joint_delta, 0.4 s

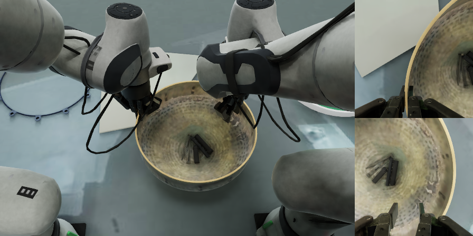R joints 0 -33 29 -167 21 134 -34, 286 -176 164, 0 -1 -100, 70 -72 1, 36. L joints -11 -13 -28 -156 -10 144 -10, 315 73 136, 0 0 -100, -34 -94 0, 7. Camera -225 -5 887, 57 -3 -82, -5 -100 0

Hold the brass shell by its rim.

R512322430483486342453500 L493474509510494464506529
